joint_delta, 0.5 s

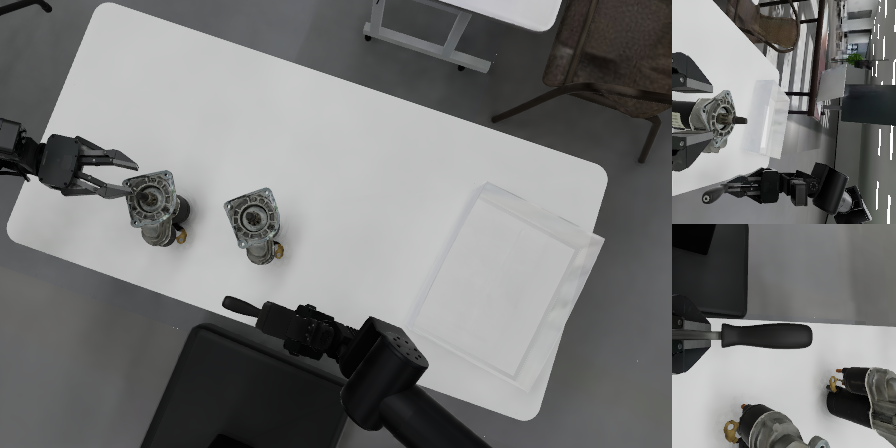R joints -66 -50 92 -120 -49 41 26, 318 -27 141, -9 59 -80, 100 2 -10, 8. L joints -54 73 -79 -82 70 -17 -65, 458 281 292, 18 -95 -24, -98 -20 6, 34. Camera 430 -98 1156, 9 4 -99, 36 -93 0

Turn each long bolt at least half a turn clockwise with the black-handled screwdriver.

R510447420626493288744492 L356512517185445913704506
